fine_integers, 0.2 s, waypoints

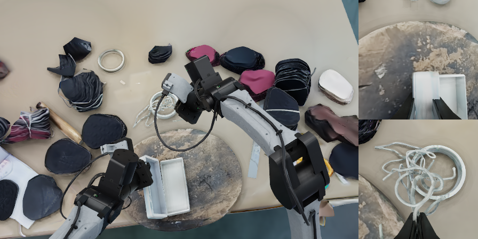R 445 2 100, 25 48 -84, 85 -52 -4, 5. L 281 109 91, 55 -35 -76, 10 -87 48, 16. Camera 4 36 1017, 40 -3 -91, -8 -100 0
44459,156,9999,-24017,-13321,-6818,504,28064,10868,9094,25693,3290,7326,1616

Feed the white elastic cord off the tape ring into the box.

43394,868,16823,-24003,-12369,-8320,0,27995,10839,8707,25871,3357,7234,88
